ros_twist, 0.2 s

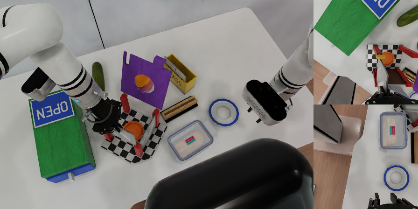R 238 -300 134, 0 0 -100, 98 18 0, 33. L 321 77 191, -25 -21 -95, 66 -75 -1, 4. Camera 99 56 767, 38 -15 -91, -36 -93 0

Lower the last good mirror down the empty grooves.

right_twist: {linear: {x: 0.000, y: 0.000, z: 0.000}, angular: {x: 0.00, y: 0.00, z: 0.00}}
right_gripper: {position: 0.034}
left_twist: {linear: {x: 0.002, y: 0.000, z: -0.042}, angular: {x: 0.00, y: 0.00, z: 0.00}}
left_gripper: {position: 0.000}
